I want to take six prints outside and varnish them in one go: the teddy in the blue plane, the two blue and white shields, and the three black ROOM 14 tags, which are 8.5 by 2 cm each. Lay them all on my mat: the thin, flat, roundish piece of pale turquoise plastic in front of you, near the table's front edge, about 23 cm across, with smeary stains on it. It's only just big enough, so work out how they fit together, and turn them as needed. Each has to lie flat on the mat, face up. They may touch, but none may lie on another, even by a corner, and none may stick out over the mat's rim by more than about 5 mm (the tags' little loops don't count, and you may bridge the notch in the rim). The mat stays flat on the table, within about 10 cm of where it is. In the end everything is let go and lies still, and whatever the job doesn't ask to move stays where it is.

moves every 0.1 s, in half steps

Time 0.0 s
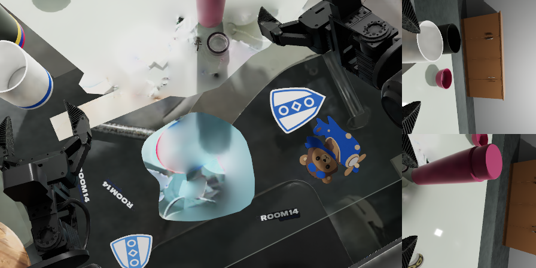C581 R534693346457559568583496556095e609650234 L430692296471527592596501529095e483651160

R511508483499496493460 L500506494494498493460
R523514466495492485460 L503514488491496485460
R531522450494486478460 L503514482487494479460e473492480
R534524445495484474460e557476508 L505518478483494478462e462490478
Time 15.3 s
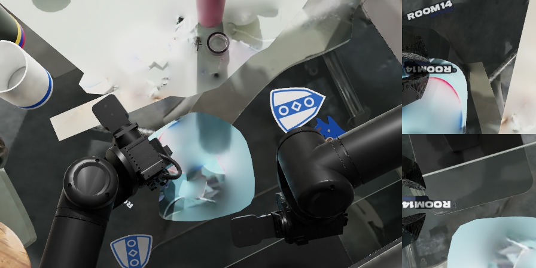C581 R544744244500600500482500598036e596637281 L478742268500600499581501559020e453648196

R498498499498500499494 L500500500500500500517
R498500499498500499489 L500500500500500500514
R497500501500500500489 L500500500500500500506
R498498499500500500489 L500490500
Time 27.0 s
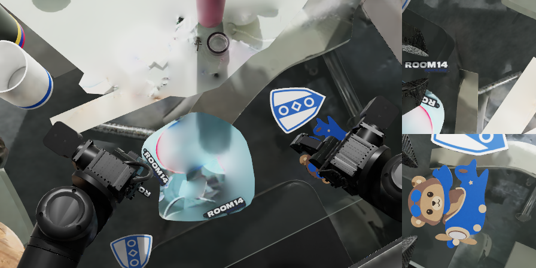C581 R562745270501600500577500436095e632637247 L465739262500600499555501584035e441642187

hold
hold
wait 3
L500508500
L501514498
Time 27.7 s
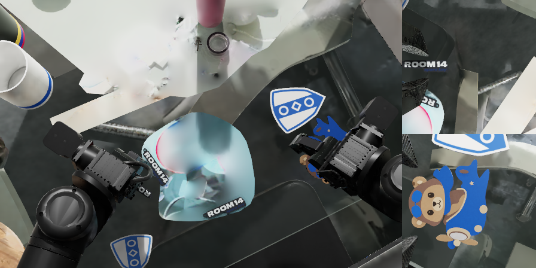C581 R562745269501600500577500436095e632637247 L465739262500600500555500584035e441642187

L500518496
L502516496
L502510496
L503510499
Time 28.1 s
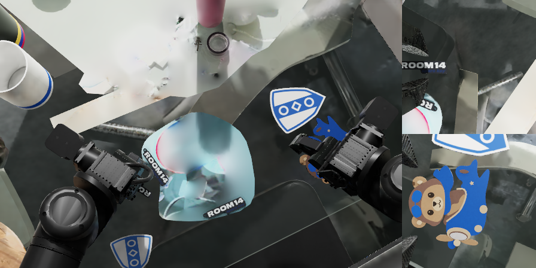C581 R562745269501600500577500436095e632637247 L465742262500600500555500584035e442642187

L502514501
L501514498
L501508498
hold
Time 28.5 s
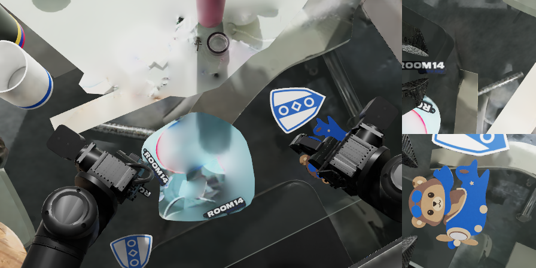C581 R562745269501600500577500436095e632637247 L465744262500600499555501584035e443642188

hold
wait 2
L500500500503500499494
L501500498503500499494
L498500495500500500489
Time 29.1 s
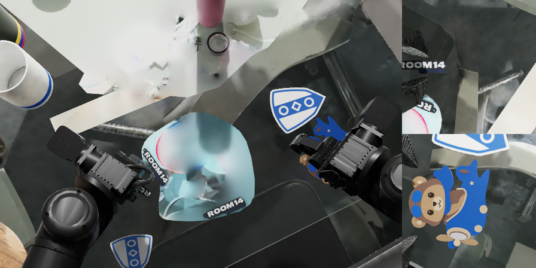C581 R562745269500600500577500436095e632637247 L465744262500600500555500584031e442642187

L499500497500500500489
L500500500500500500489
L501502498500500500489
L501502498500500500489
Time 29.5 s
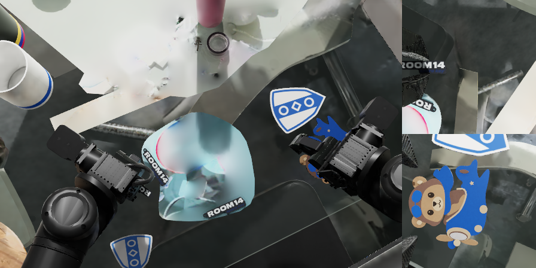C581 R562745269501600500577500436095e632637247 L465744262500600500555500584020e442642188

L500502496500500500489
L500500496500500500490
L500500496500500500494
L501490498500500500494
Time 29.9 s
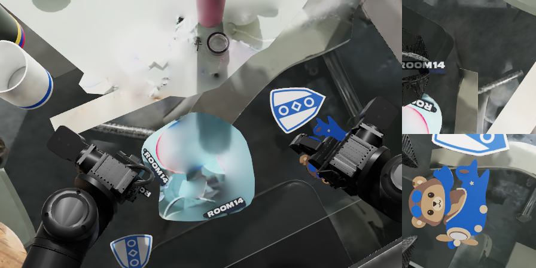C581 R562745269501600500577500436095e632637247 L465743262500600500555500583020e442642187

L501480498500500500494
L514472512500496500504
L528470522
L550478536501496498500e517510527
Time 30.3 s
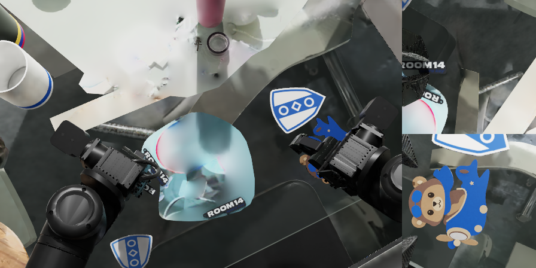C581 R562745269501600500577500436095e632637247 L469739264500600499553501585020e444643188

L557488545503494499500e526512537
L546494534
L545498532500496500500
L549500538500492500500
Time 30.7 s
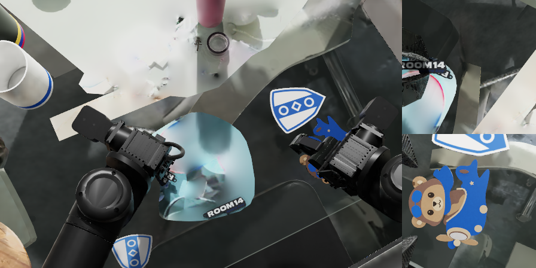C581 R562745269501600500577500436095e632637247 L479738271500600500550500587020e449646195

L559498541501494498500
L556498538500494500500
L556498543
L557498541501496498500e531500545
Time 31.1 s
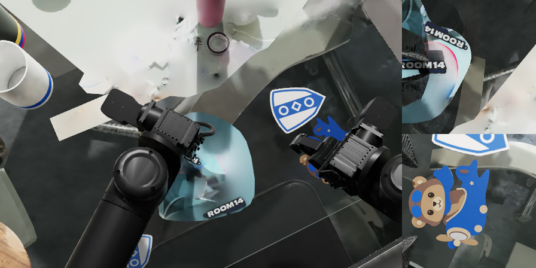C581 R562745269501600500577500436095e632637247 L491738279500600500547500588020e459648203

L553498539500494500500e530498547
L552498541502494501500
L553498539502494501500
L531500524
